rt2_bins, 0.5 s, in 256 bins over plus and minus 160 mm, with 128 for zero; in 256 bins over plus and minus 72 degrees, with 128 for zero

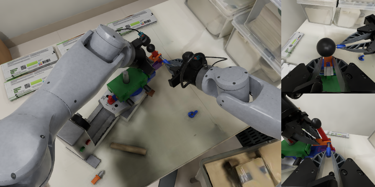R 474 -270 149, 85 20 -48, 23 -97 0, 13. L 513 -214 145, 15 -61 -78, -97 -24 0, 28. Camera 117 23 809, 41 -21 -89, -47 -89 0

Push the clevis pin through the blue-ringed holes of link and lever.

0 128 128 128 128 128 128 255 128 128 128 128 128 128 172
